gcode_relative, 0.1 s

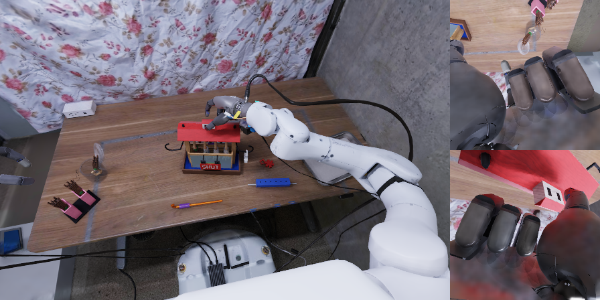R 571 -3 282, 11 49 -86, -98 21 0, 48, tips -49 -127 238, -51 -188 243, -20 -140 138, -1 -141 133, 16 -150 128. L 360 444 424, -8 -37 -93, 81 52 -27, 60, tips -91 128 214, -94 204 219, -43 153 124, -25 150 119, -9 162 112. Camera 41 38 878, 56 -10 -83, -18 -98 0

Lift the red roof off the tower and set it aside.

T1 G91 G1 X0.1 Y0.7 Z-1.1 A0.0 B0.0 C0.0 S47.8
T2 G91 G1 X0.0 Y0.0 Z0.0 A0.0 B0.0 C0.0 S58.9
